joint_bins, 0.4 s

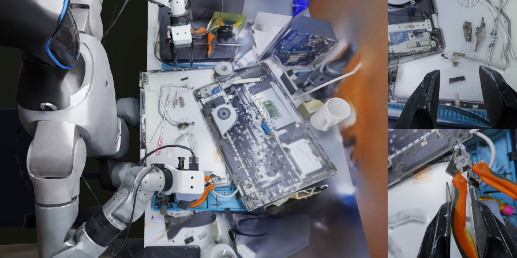R joints 4 -57 11 -46 97 30 -55, 233 -163 73, 67 9 -74, -7 -98 -18, 18. L joints -8 83 -17 -10 -35 4 -66, 212 171 81, 6 -69 -72, -100 -9 1, 34. Camera 222 -244 712, 2 32 -95, 100 -5 0

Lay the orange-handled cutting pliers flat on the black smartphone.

191 119 89 123 122 111 137 0 128 128 128 128 128 128 128 104
